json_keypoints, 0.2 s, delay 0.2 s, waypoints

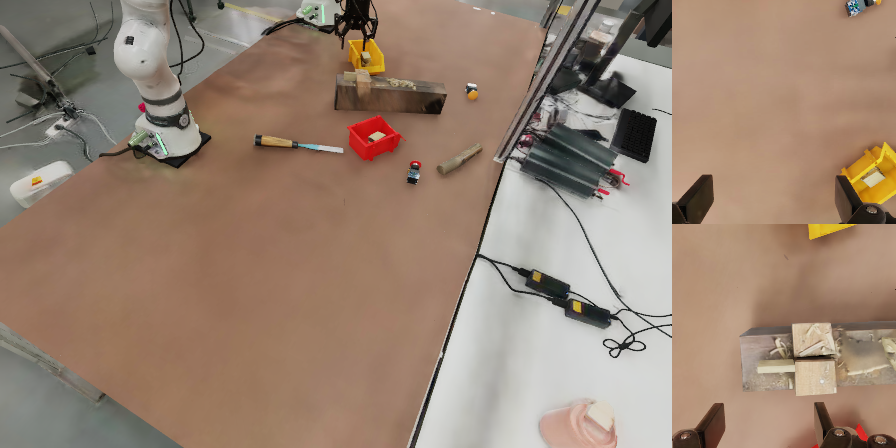R 378 -24 234, 0 0 -100, 89 46 0, 68. L 572 504 452, -9 4 -99, -2 -100 -4, 87. Camera 848 -1162 870, -23 56 -80, 89 45 6
{"right": {"points": [378.4, -23.4, 354.0, 339.3, -44.0, 234.1, 417.1, -4.0, 233.8]}, "left": {"points": [582.9, 499.2, 571.4, 570.5, 450.3, 450.1, 573.0, 557.2, 453.9]}}

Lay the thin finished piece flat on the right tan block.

{"right": {"points": [377.1, -17.9, 314.1, 336.9, -37.8, 194.5, 415.6, 1.5, 193.8]}}
